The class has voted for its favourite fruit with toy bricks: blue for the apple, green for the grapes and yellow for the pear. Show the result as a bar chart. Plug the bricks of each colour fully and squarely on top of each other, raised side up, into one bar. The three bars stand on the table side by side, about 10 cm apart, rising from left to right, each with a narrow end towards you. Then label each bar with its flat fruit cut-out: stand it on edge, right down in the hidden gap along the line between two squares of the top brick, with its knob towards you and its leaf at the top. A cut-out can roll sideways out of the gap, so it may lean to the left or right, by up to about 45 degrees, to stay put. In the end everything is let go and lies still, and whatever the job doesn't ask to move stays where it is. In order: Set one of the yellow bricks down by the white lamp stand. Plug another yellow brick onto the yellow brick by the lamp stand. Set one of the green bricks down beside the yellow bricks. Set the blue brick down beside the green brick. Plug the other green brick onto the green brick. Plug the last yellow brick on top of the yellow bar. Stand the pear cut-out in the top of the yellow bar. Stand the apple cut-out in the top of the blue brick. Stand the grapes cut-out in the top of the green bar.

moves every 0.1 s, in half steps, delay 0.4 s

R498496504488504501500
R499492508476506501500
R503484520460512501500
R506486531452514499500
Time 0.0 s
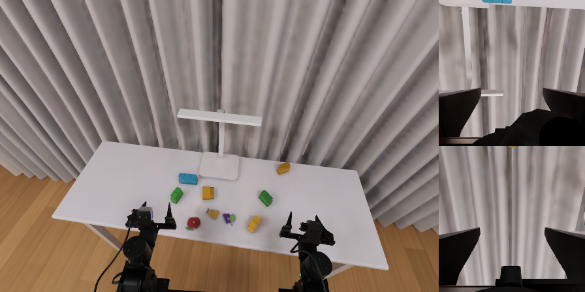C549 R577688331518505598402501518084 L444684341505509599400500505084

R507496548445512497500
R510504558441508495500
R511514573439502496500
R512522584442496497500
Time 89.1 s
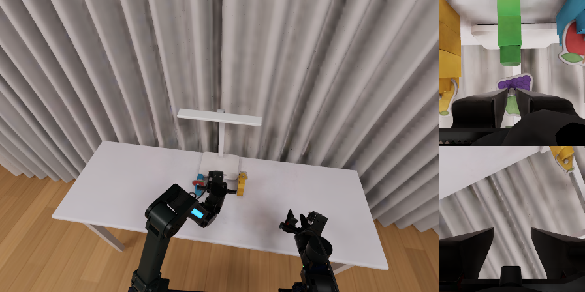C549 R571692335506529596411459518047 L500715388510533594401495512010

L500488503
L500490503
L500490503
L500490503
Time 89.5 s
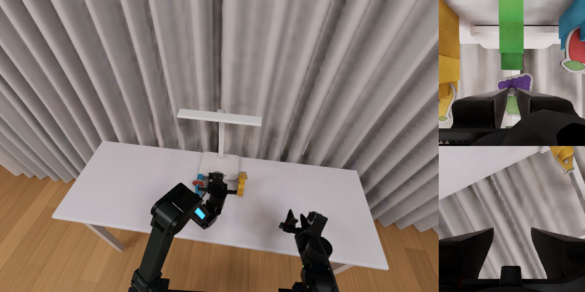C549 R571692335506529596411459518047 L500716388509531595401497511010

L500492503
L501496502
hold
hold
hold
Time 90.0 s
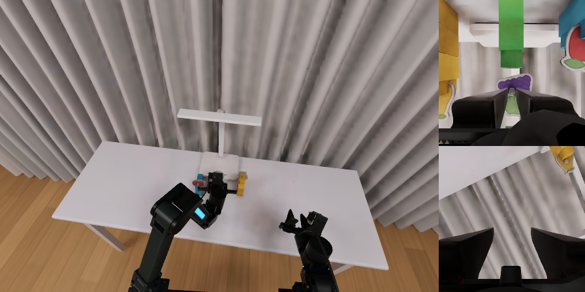C549 R571692335506529596411459518047 L500715389509530595401497510010

L500506500
L500512500
L500512500
L500514500
L500514500
L500514500
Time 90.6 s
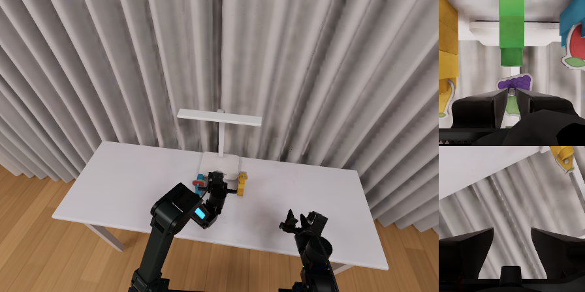C549 R571692335506529596411459518047 L500715389509529595401498510010

L500512500
L500514500
L499514498
L499514498
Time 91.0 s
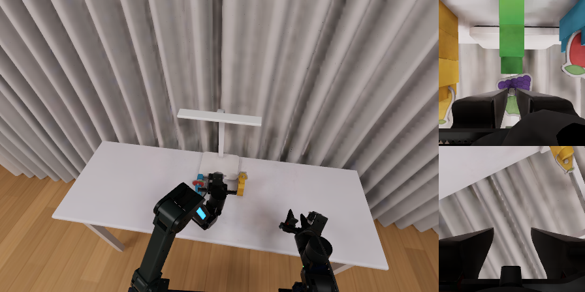C549 R571692335506529596411459518047 L500718389509529595401498510010

L500514500
L500514500
L498508501
hold
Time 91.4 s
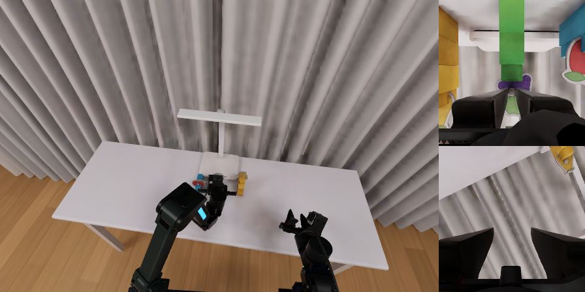C549 R571692335506529596411459518047 L500720389509529595401498510010

hold
hold
L499504498
hold
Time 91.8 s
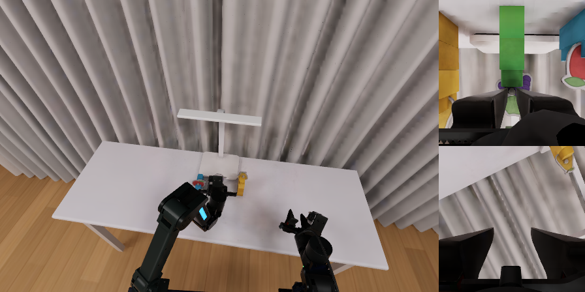C549 R571692335506529596411459518047 L500721389509529595401498510010

hold
L500502500500500500514
L500502500500500500514
L500502500500500500511
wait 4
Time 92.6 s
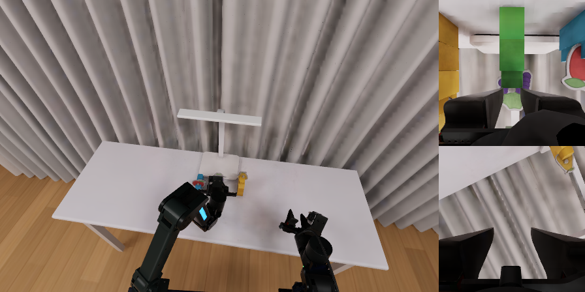C549 R571692335506529596411459518047 L500722389509529595401498510022

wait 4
L498488474497504500500
L496476450492508499500
L486456433473520488500
L475446428456530479500
L459432428453528475500
L456432423454522480500
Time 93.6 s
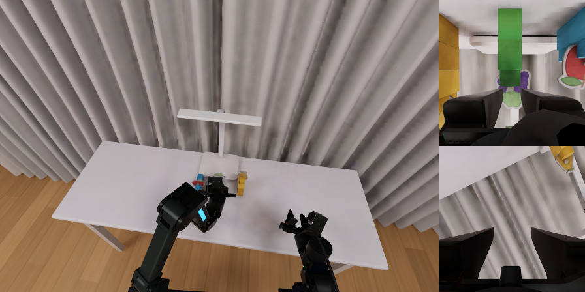C549 R571692335506529596411459518047 L499720386510530595401498511022

L460430425465520494500
L466430430475522504500
L476452446487524515500
L485472458495524519500
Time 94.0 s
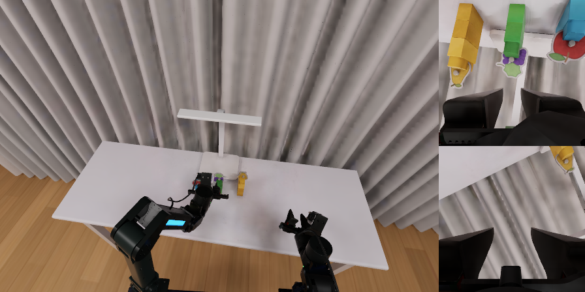C549 R571692335506529596411459518047 L493705375528546584404515524022

L493494475498516514500
L500496490501508507500
L502496499
L502496499
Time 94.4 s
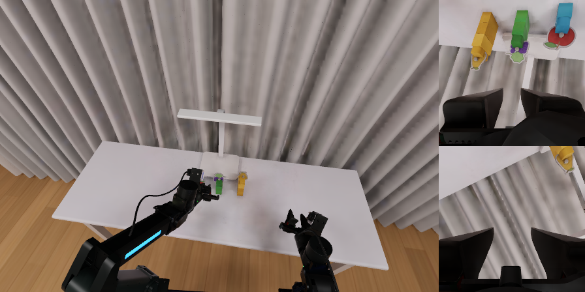C549 R571692335506529596411459518047 L488692364538555574408517534022

L502494499
L501494502
L501494502
hold
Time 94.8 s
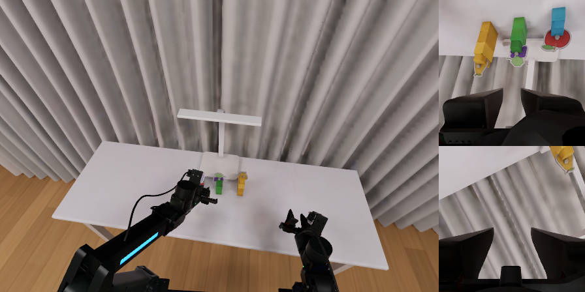C549 R571692335506529596411459518047 L487692362538558572408513538022

hold
hold
hold
hold
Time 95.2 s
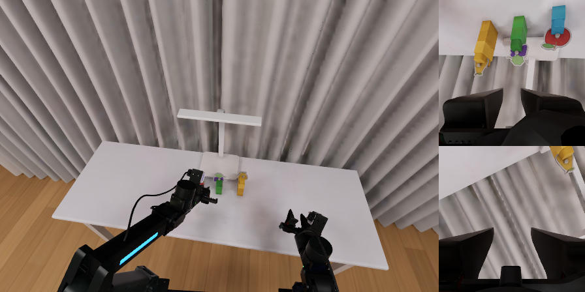C549 R571692335506529596411459518047 L487691362538558572409513539022

hold
hold
hold
hold
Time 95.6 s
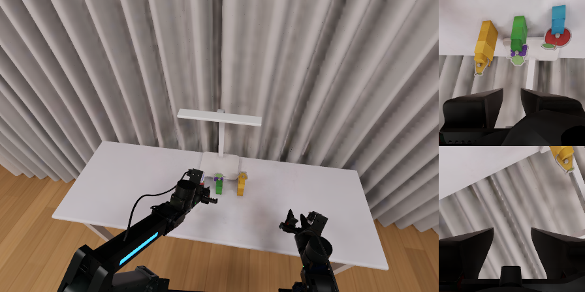C549 R571692335506529596411459518047 L487691362539558572409513539022

hold
hold
hold
hold
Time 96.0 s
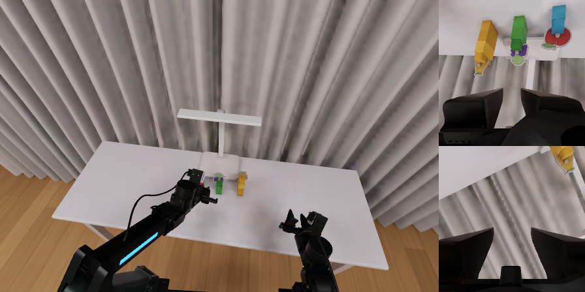C549 R571692335506529596411459518047 L487691362539557572409513539022

done
